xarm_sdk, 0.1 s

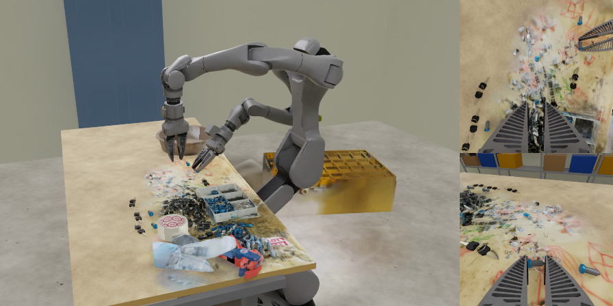R 434 -204 22, 73 23 -64, 30 -96 -1, 32. L 580 12 169, -4 -12 -99, -98 -18 6, 29. Camera 960 1686 808, -32 -88 -34, -94 34 0
right.set_servo_cartesian([434.1, -204.3, 22.0, -179.5, -50.0, 16.9])
right.set_gripper_position(227)
left.set_servo_cartesian([580.1, 11.6, 169.0, 176.7, -6.5, -79.4])
left.set_gripper_position(208)

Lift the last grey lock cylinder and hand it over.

right.set_servo_cartesian([434.5, -204.7, 24.3, -179.5, -50.0, 16.9])
right.set_gripper_position(183)
left.set_gripper_position(215)
